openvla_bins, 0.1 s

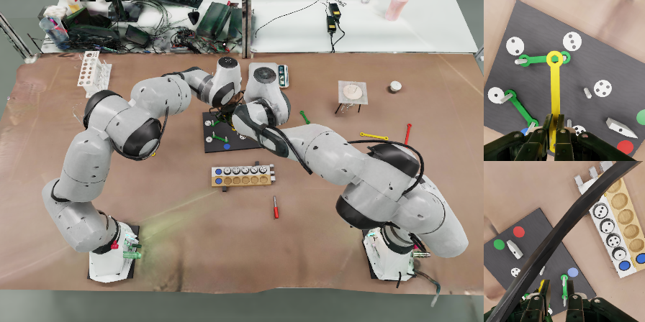R 17 -133 1294, -13 35 93, -41 83 -37, 23. L -50 -171 1436, 1 48 88, 85 -47 25, 9. Camera 1286, 0 -45 -89

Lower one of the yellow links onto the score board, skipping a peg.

128 128 128 128 128 128 65 129 130 131 128 128 128 1
